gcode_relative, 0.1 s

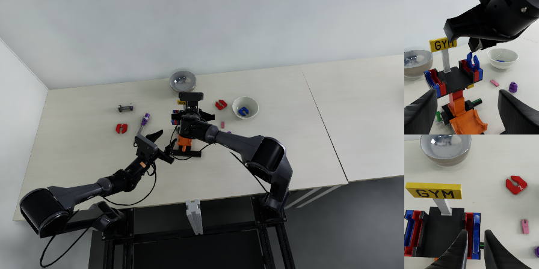R 369 -37 210, 69 -8 -72, -12 -99 0, 15. L 264 76 213, 76 -61 -23, -63 -77 -5, 60. Camera -156 -33 998, 47 -3 -88, -9 -100 -1

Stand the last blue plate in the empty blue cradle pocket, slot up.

T1 G91 G1 X9.2 Y-7.3 Z-2.3 A-1.3 B1.7 C0.8 S18.3
T2 G91 G1 X0.0 Y0.0 Z0.0 A0.0 B0.0 C0.0 S60.8
